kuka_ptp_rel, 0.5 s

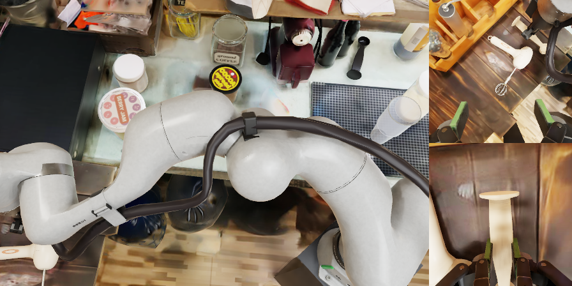R joints 11 59 53 -68 -49 115 24, 583 232 153, 11 10 -99, 65 -76 0, 29. L joints 5 -62 5 -159 0 127 11, 354 354 406, 50 0 -87, -1 -100 0, 91. Camera 145 32 1100, 28 -24 -93, -65 -76 0

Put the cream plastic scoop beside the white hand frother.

R: PTP_REL {A1 -0.23, A2 0.50, A3 0.00, A4 -0.26, A5 0.00, A6 0.66, A7 -0.19}
R: GRIP(50.0)
